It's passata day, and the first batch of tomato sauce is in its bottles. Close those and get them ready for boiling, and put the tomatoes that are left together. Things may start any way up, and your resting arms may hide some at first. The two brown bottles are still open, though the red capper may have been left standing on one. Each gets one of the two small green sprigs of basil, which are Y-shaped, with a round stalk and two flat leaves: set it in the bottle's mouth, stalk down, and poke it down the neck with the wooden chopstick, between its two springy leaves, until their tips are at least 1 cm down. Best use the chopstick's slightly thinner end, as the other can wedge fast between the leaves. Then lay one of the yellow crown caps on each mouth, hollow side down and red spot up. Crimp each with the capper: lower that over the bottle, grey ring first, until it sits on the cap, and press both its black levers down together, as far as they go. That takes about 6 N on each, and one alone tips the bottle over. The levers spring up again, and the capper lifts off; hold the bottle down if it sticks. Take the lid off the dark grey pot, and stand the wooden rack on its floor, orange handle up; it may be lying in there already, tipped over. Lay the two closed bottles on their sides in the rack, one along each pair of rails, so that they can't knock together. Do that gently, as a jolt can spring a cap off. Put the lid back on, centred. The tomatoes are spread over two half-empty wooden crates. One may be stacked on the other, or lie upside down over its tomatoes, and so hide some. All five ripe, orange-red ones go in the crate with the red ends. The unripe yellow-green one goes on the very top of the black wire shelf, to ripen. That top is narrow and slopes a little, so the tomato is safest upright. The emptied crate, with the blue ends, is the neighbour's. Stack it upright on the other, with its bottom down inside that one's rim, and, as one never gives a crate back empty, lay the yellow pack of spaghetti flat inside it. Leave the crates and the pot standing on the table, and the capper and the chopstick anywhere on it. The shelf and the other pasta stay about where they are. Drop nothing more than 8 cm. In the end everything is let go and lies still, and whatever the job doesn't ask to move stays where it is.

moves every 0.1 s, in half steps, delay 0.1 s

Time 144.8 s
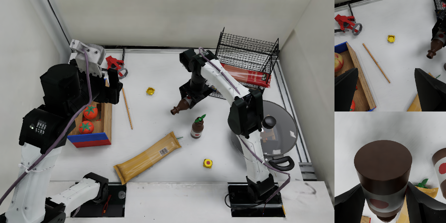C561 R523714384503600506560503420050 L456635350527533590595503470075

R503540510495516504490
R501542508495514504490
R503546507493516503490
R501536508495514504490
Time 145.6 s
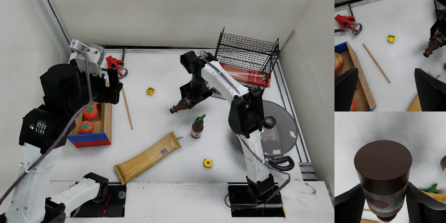C561 R523717386503600506552504415050 L456635350527533590595503470075

R503524500493504503490
R503524500493504503490
R503524500493504503490
R503524500493504503490
R503524500493504503490
R503524500494504501490
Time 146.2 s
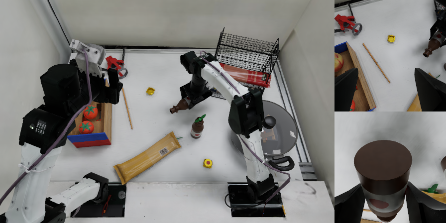C561 R524718386502600506552504415050 L456635350527533590595503470075

R500520500
R498516499
R498514499
R498514499
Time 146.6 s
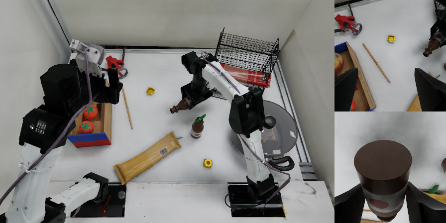C561 R524719386501600505550503414050 L456635350527533590595503470075

R500514497
R500514497
R500514497
R500514497
R500514497
R500514497
R500514497
R500512497
R500508497
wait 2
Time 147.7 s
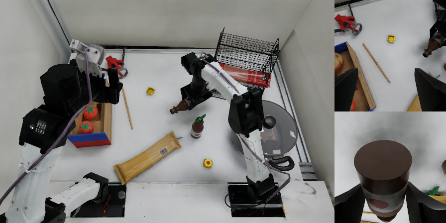C561 R524720386502600504550502414050 L456635350527533590595503470075

hold
R498506499
R497512498
R497518498
R494520498
R493518500500498500490
R493512500
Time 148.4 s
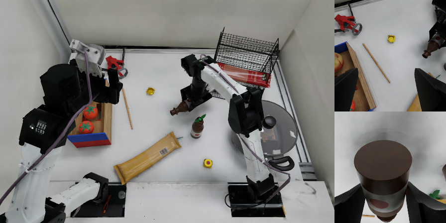C561 R524723386502600503550502413050 L456635350527533590595503470075

R493514500
R494518498
R494520498
R494522498
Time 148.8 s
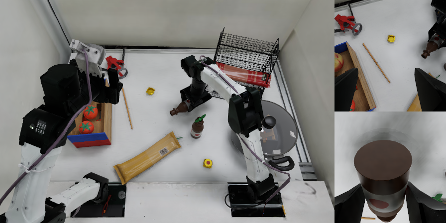C561 R524725387502600504550502413050 L456635350527533590595503470075

R494522498
R494520498
R494516501
R494516501
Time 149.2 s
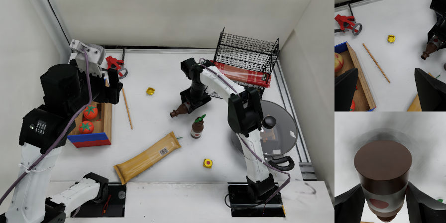C561 R524728386502600503550502413050 L456635350527533590595503470075

R494516501
R494518498
R494518501
R494518501
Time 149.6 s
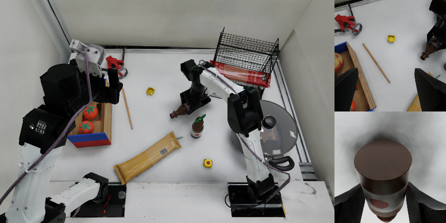C561 R524730386502600503550502413050 L456635350527533590595503470075

R496518499
R497522498
R500500500
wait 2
R496500499
R496500499500498500526
R496500499502500501526
R496500502502500501525
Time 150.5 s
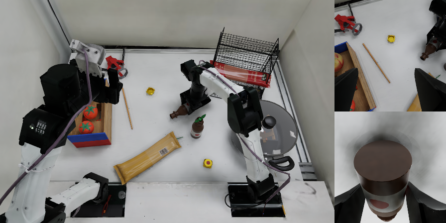C561 R524731386502600503550502413061 L456635350527533590595503470075

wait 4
R501490498
R501480498
R501456498
R500432500
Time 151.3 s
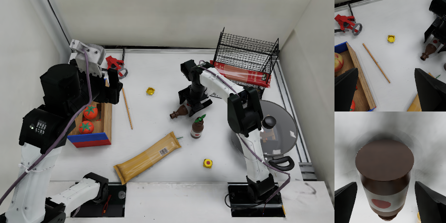C561 R524731386501600503550502413075 L456635350527533590595503470075

R502410501
R504402498
R507414490
R509430484
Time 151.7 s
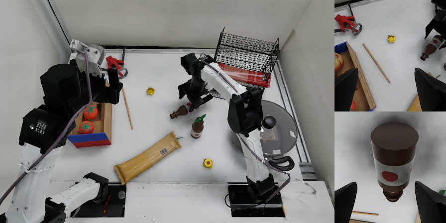C561 R523721388500600506550505413075 L456635350527533590595503470075

R511456481493500495500
R510470485495500497500
R508480489
R506486492
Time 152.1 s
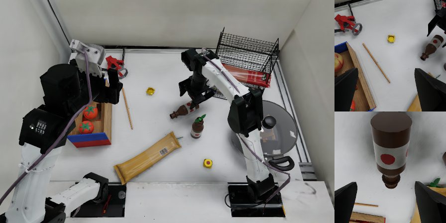C561 R523715387501600504550503413075 L456635350527533590595503470075

R505486493
R503486495
R503486495
R503486495
R502486497
R502486497
R503486495
R502486497
R502486497
R502486497
R502486497
R502486497
R502486497
R502486497
R502486497
R502486497
R504486498
R504486498
R502486497
R502486497
R502486497
R501484498502492497500
R498484499505486496500
R494480505510474492500
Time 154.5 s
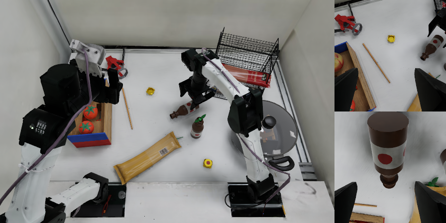C561 R524715387501600504550503413075 L456635350527533590595503470075

R494480508514462488500
R492480511519450484500
R491484509518444481500
R496488509518444478500
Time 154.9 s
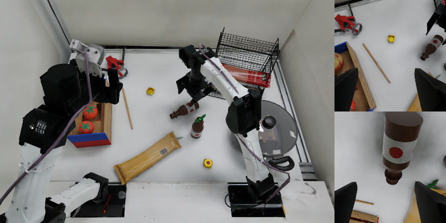C561 R521711389501599511561508421075 L456635350527533590595503470075

R498488513519442479500
R498488513520442478500
R498486513520442478500
R493482520524442480500
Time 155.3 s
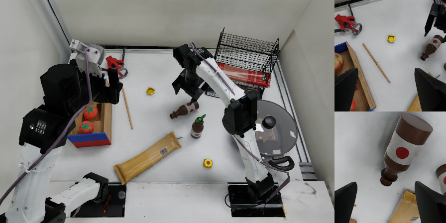C561 R518710389504598519579509439075 L456635350527533590595503470075

R491482523525442481500
R491484528525442481500
R488480531527442482500
R485476531529442483500
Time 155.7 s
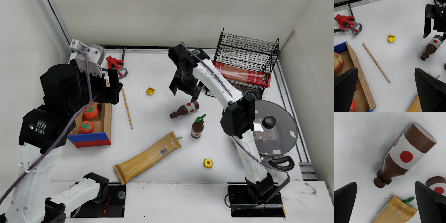C561 R516709389504596527592507461075 L456635350527533590595503470075

R484472533531442483500
R484468533533442484500
R485464531533442484500
R484450533534442487500
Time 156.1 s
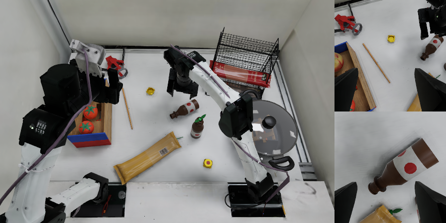C561 R513710390503594535599502486075 L456635350527533590595503470075

R482436536537442489500
R480432535539442490500
R480434532539442490500
R478436531536442491500
